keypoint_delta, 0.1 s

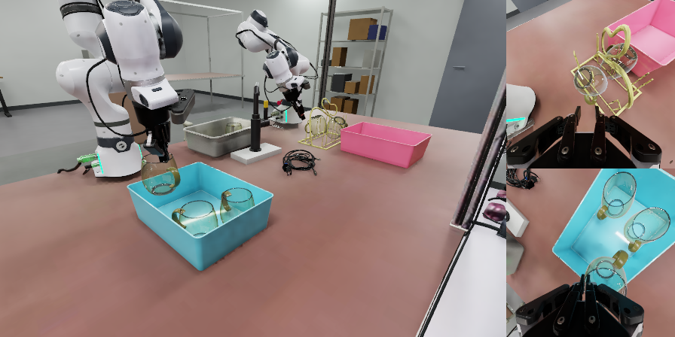R -239 258 654, 0 97 24, -4 24 -97, 7. L 261 303 1373, 49 86 15, 17 7 -98, 30. Camera 429, 0 40 91, 100 -1 0

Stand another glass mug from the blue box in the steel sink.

R501460531498502492499499506 L500500500
